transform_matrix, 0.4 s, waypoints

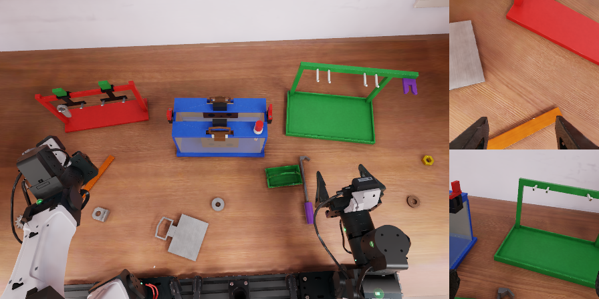R 243 -237 167, 99 9 -12, 11 -99 10, 91. L 313 394 100, 62 26 -74, 54 -82 17, 46. Camera 72 27 797, 35 -1 -94, -4 -100 0
right matrix: 0.110 0.105 0.988 0.243 0.113 -0.989 0.093 -0.237 0.987 0.102 -0.121 0.167; gripper: 0.091
left matrix: 0.561 0.544 0.623 0.313 0.507 -0.822 0.261 0.394 0.654 0.169 -0.737 0.100; gripper: 0.046

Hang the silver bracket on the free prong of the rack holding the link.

right matrix: 0.109 0.105 0.988 0.243 0.113 -0.989 0.093 -0.238 0.988 0.102 -0.120 0.168
left matrix: 0.482 0.756 0.443 0.274 0.714 -0.632 0.302 0.383 0.508 0.170 -0.844 0.123; gripper: 0.049
